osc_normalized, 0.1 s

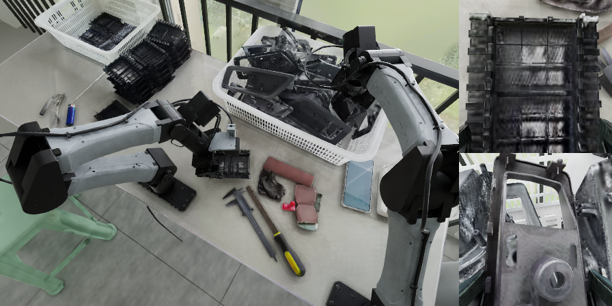R 497 -34 134, 58 -9 -81, -15 -99 0, 72. L 137 196 46, 21 -46 -86, -85 -52 7, 88. Camera -114 2 695, 39 26 -88, 54 -84 -1

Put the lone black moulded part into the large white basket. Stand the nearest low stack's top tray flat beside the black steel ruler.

[0.001, -0.005, 0.001, 0.000, 0.000, 0.000, 0.34, 0.000, -0.001, -0.011, 0.000, 0.000, 0.000, 0.05]
